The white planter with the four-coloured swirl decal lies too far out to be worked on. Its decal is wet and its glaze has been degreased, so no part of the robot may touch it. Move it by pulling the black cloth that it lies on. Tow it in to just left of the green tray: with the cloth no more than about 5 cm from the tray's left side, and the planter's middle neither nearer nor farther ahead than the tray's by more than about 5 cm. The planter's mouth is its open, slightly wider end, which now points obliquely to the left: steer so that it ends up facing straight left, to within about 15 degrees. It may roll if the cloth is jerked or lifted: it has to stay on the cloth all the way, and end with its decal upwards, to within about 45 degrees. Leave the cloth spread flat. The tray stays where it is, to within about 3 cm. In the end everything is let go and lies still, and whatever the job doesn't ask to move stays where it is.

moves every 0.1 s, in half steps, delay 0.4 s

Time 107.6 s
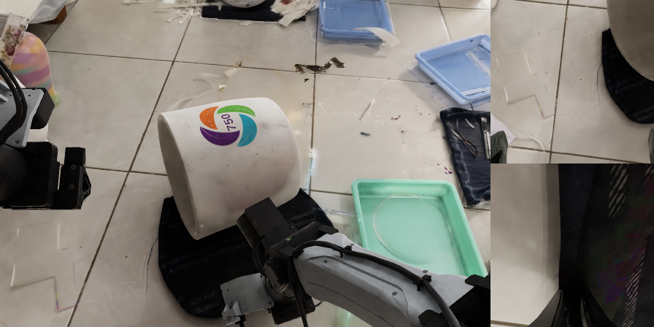C551 R514672311495598518465482592012 L438600320501590544600499500098

R520534396468496496490
R520534396466498496490
R518534395466498498490
R516532395468496498490
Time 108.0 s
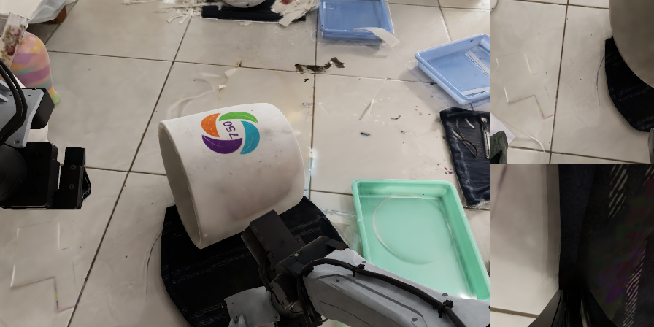C551 R516671305495598518465481592012 L438600320501590544600499500098

R514532391466496498490
R514532393466496498490
R510532394464498500490
R508530394464498500490
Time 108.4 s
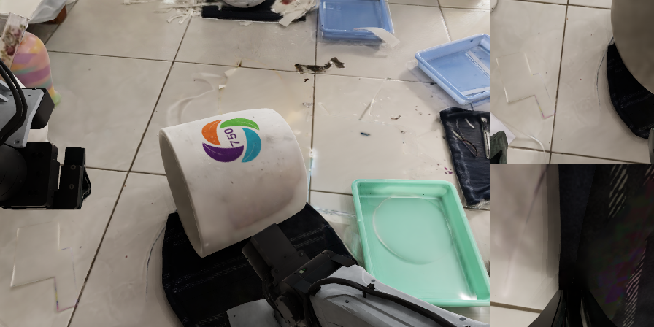C551 R517671300495598518467481592012 L438600320501590544600499500098

R506530392464496500490
R506530390464496500490
R504528390462496502490
R502528390462498502490
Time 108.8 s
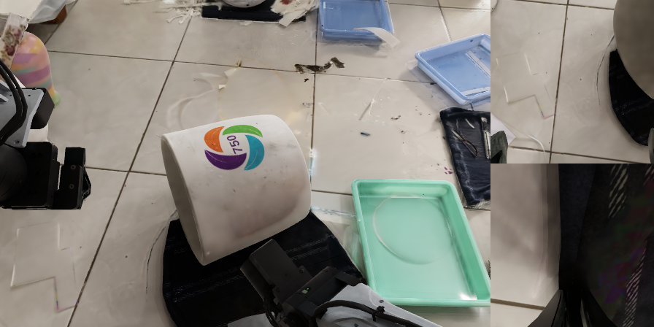C551 R517671296495598518469481593013 L438600320501590544600499500098

R498526391461498504490
R494526391459498503490
R496526395459496503490
R495526399459496505490
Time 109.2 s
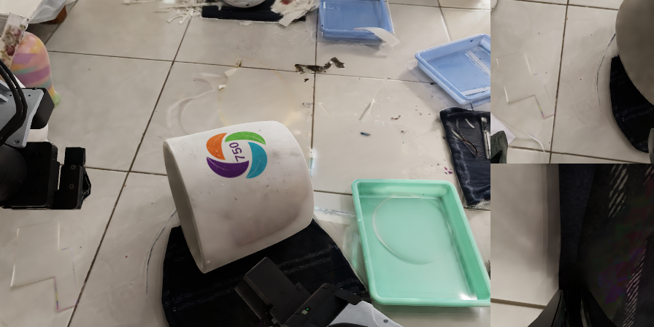C551 R517671291496598519471481594012 L438600320501590544600499500098

R498524413461494504490
R499522423463494504490
R497518441470494503490
R495514453475494503490
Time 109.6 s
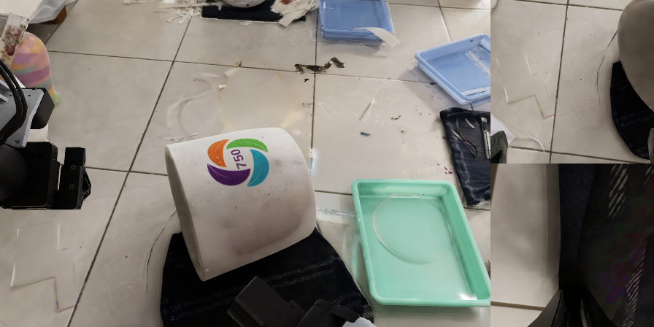C551 R515671286496598519474481595012 L438600320501590544600499500098

R494512461479494504490
R494510467484494502490
R493508473486496502490
R493506477488496503490
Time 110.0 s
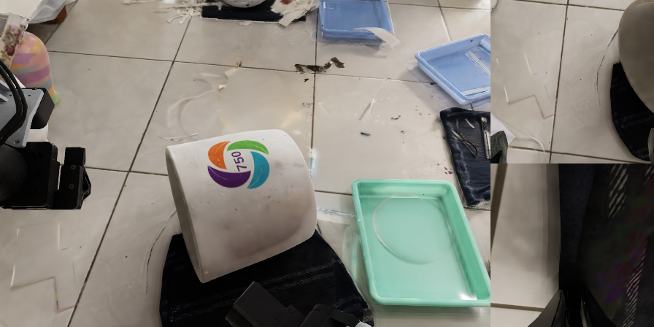C551 R515671285496598519474481595012 L438600320501590544600499500098

R492504483490496503490
R491502489494498503490
R491500493
R491498495496498504490
R491498495
R491498495
R491498495
R491498495
R491498495
R491498495
R491500495
R492500495
R492500495
R492500495
R492500495
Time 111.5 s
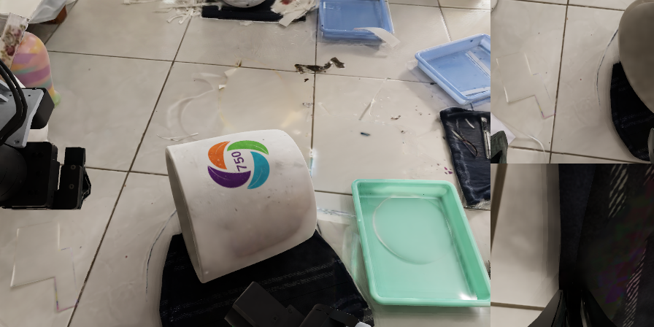C551 R515671285496598519474481595012 L438600320501590544600499500098

R492502495
R492502495
R492500495
R492500495
R494500495
R494500495
R492504481491496505490
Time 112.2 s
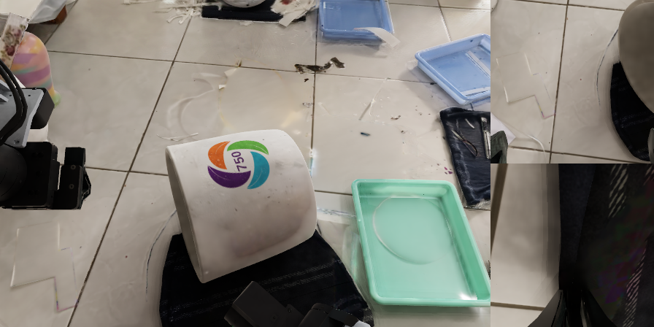C551 R515671285496598519474481595012 L438600320501590544600499500098

R492508465487496507490
R485510452481498510490
R478512441475498511490
R471512438475500509490
R465510438475502507490
R463512439477502505490
R464510442477502505490
R464508444479502506490
R462508443479502506490
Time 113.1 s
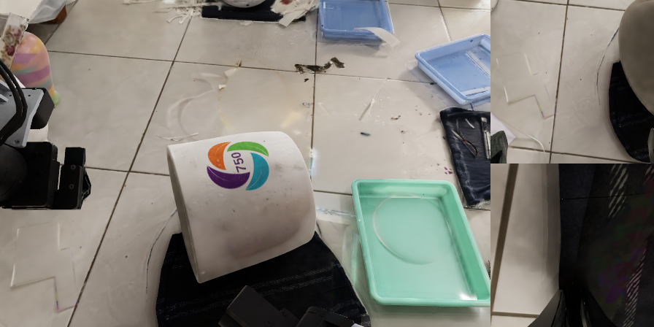C551 R512671284494598518479481596012 L438600320501590544600499500098

R460506445479502506490
R460506447479502506490
R461504449479500506490
R463504450479500508490
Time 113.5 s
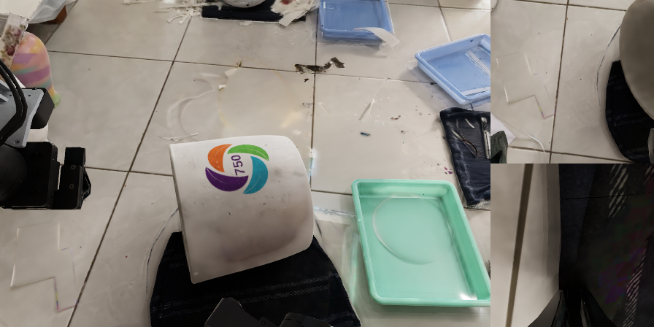C551 R508671281495598517486482597012 L438600320501590544600499500098

R473504457481496508490
R478504461483494508490
R485502470487494505490
R488502479492494503490
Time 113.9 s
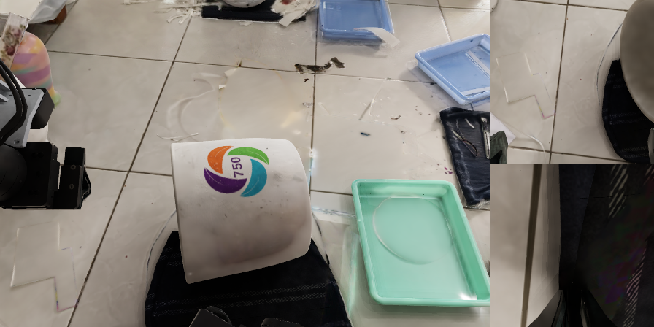C551 R504671280497598517491483598012 L438600320501590544600499500098

R492502485494496503490
R492502483494496503490
R493500489498496502490
R496500496500496500490
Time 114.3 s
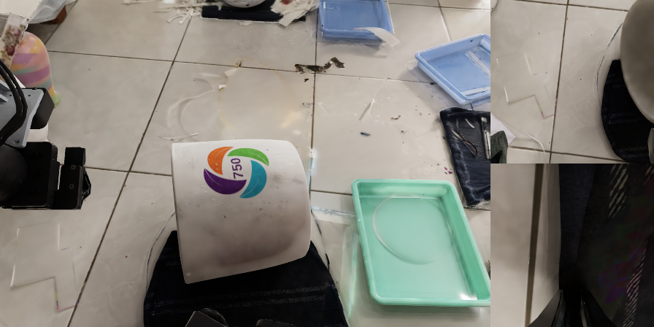C551 R503671280498598517492483598012 L438600320501590544600499500098

R498500500502498498490
R501498506506498499490
R501498506506498499490
R501498506506498499490
R502498504506498499490
R502498504506498499490
R502498504
R502498504
R502498504
R502498504
R502500504
R502500504
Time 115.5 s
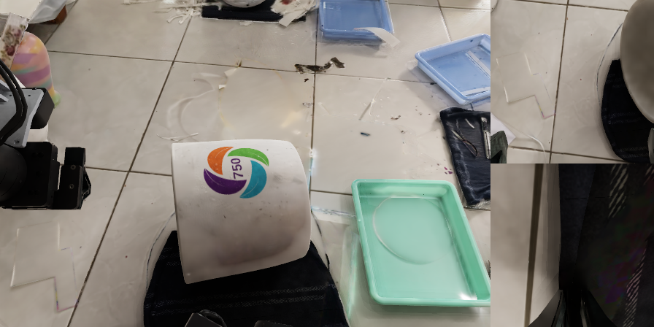C551 R503671280498598518492482598012 L438600320501590544600499500098

R502500504
hold
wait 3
R502506500
R500510498
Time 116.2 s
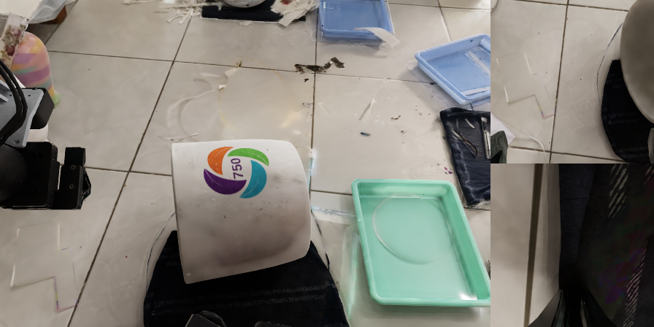C551 R503671280498598519492481598012 L438600320501590544600499500098

R502510498500500500514
R500508498498500500507
R500502500498502500518
R499492508502504500511
R501474510504502500520
R498456514508500501515
R498424516512498503527
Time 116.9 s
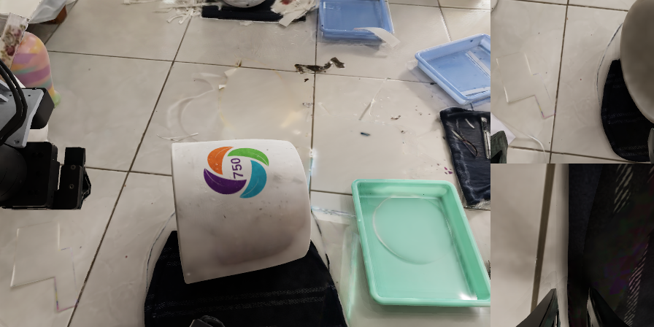C551 R504672278498598517490482598024 L438600320501590544600499500098

R494400521515494506521
R507382529519492510530
R525376531521492508521
R550378536523490507522
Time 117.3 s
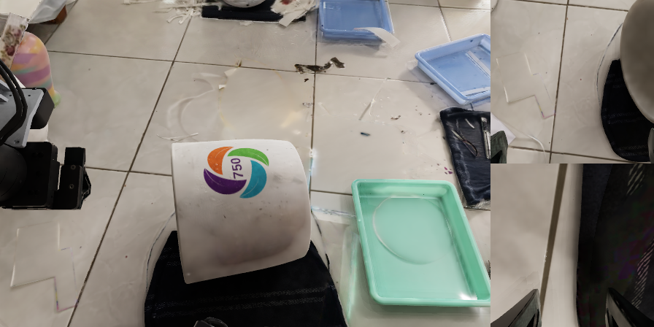C551 R507670276501599515489485598051 L438600320501590544600499500098

R565382546525490507513
R573398549524490505506
R571412546524488503500
R546442535518490500500
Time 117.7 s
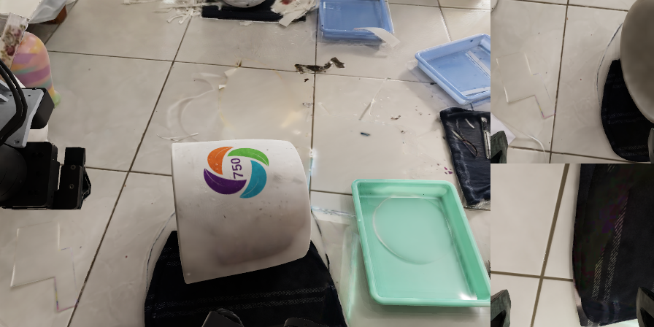C551 R511653275498598517483482597089 L438600320501590544600499500098

R519464526514492498500
R503478523510496497500
R503480523508502497500
R503482523506504499500
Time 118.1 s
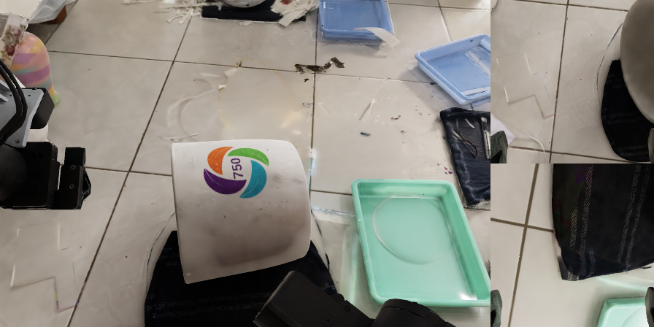C551 R524639279493597525480474595097 L438600320501590544600499500098

R502480522508506499500
R502486516506506499500
R503492510504504498500
R503496508
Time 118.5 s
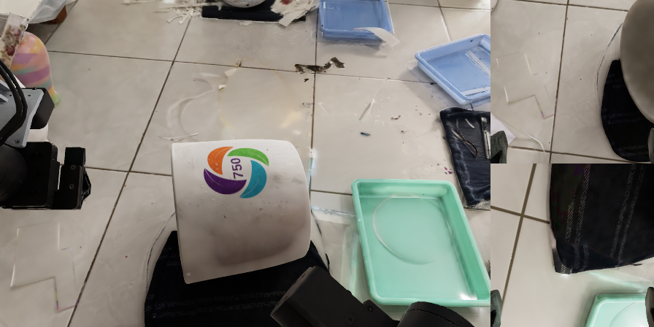C551 R525638279492596527475472593097 L438600320501590544600499500098

R502498504
hold
hold
hold
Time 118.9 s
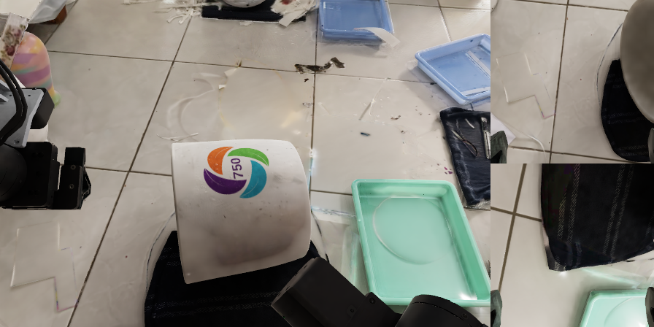C551 R525636281493596529477470593097 L438600320501590544600499500098

hold
hold
hold
hold
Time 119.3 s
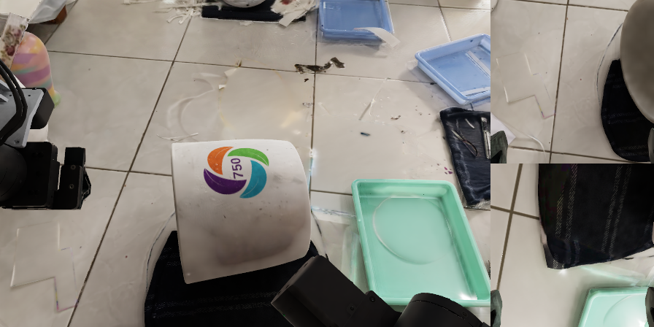C551 R525636282493595529477470593097 L438600320501590544600499500098

hold
hold
hold
hold
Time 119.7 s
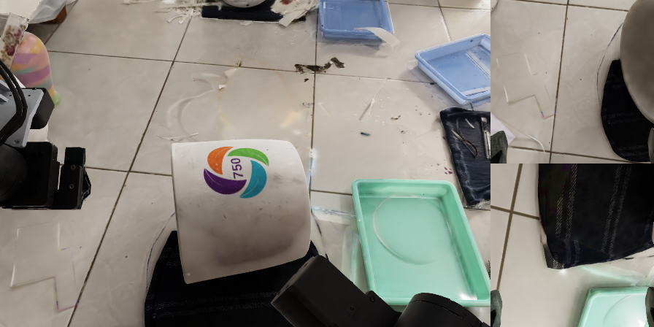C551 R525636282493595529477470593097 L438600320501590544600499500098

hold
hold
hold
hold
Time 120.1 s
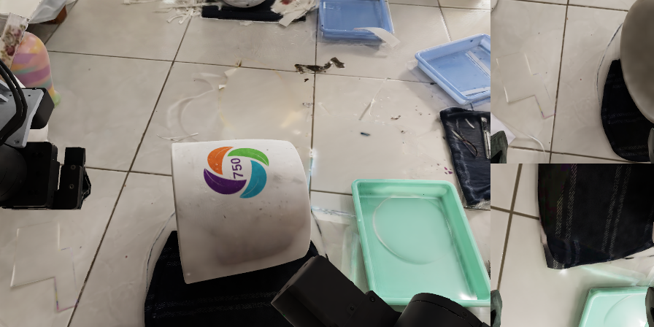C551 R525636282493595529477470593097 L438600320501590544600499500098

done
